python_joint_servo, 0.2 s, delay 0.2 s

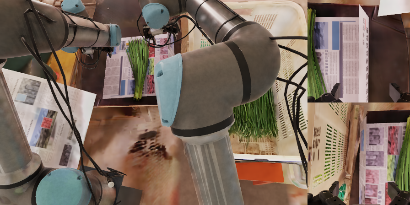R joints 117 -36 58 -110 -100 14, 663 172 203, 4 -17 -98, -24 95 -17, 87. L joints 97 -51 103 -142 -90 -7, 587 479 123, 0 -1 -100, -24 97 -1, 87. Camera 51 -7 962, 37 19 -91, 23 -97 -11
right.servo_j([2.050, -0.630, 1.018, -1.916, -1.743, 0.241])
right.gripper.move(0.087)
left.servo_j([1.689, -0.897, 1.798, -2.471, -1.577, -0.122])
left.gripper.move(0.087)

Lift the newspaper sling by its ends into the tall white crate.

right.servo_j([2.047, -0.590, 1.042, -1.978, -1.742, 0.237])
left.servo_j([1.689, -0.860, 1.800, -2.508, -1.577, -0.122])
